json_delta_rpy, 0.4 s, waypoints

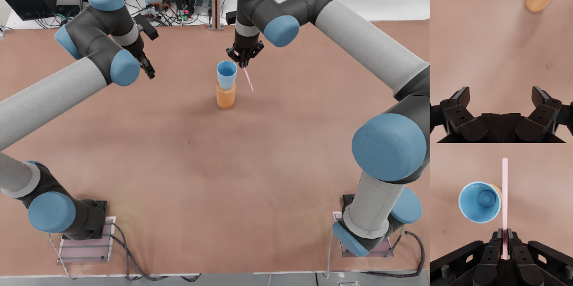R 495 -79 299, 0 0 -100, 26 -97 0, 6. L 472 267 312, 5 -7 -100, -79 -61 0, 85. Camera -117 26 1033, 38 0 -92, -2 -100 -1

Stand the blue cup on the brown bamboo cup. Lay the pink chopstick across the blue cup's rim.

{"right": {"position": {"x": 9.1, "y": 18.8, "z": -8.7}, "grip": 0.00}, "left": {"position": {"x": -0.1, "y": 0.1, "z": -0.1}, "rotation": {"roll": 0.0, "pitch": 0.0, "yaw": 0.1}}}
